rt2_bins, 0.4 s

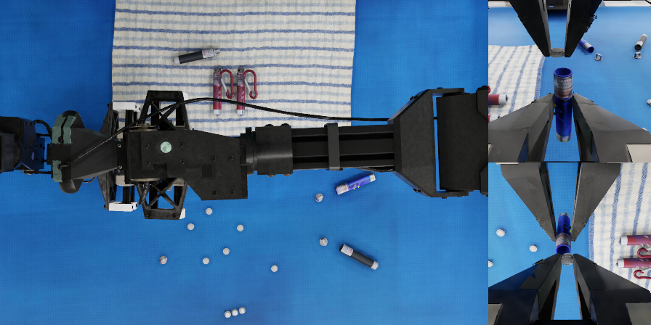R -13 69 118, 1 -3 -100, 100 -4 1, 7. L -16 71 70, -5 -100 -1, -100 5 0, 12. Camera -20 -14 860, 0 -1 -100, -2 -100 1

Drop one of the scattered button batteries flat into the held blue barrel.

0 125 126 121 128 128 128 244 128 128 128 128 128 128 255
